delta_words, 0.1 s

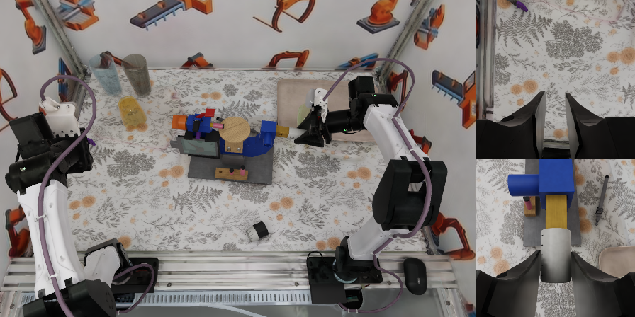R 184 757 507, -89 43 13, 13 -4 99, 32. L -371 722 405, -7 71 70, 99 0 10, 22. Camera 954, 2 87 49, 100 -2 0

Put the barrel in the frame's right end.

R right 4 up 2 near 2 ccw 3 tipright 1 close 32 L right 0 tipaway 0 close 1
